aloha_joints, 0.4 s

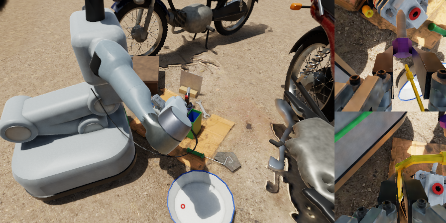R joints -3 20 -76 120 5 12 -42, 148 -85 275, -31 63 -72, 77 61 20, 6. L joints 77 -19 30 -135 -151 -28 -13, 148 72 241, 29 -53 -80, 86 -21 46, 19. Camera -20 -871 1109, 24 66 -71, 94 -35 0
[1.349, -0.336, 0.520, -2.357, -2.627, -0.481, -0.221, 0.19, -0.060, 0.350, -1.330, 2.093, 0.088, 0.214, -0.741, 0.06]

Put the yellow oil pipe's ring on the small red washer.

[1.349, -0.336, 0.520, -2.357, -2.627, -0.481, -0.221, 0.00, -0.155, 0.528, -1.338, 1.863, 0.263, 0.237, -0.681, 0.00]
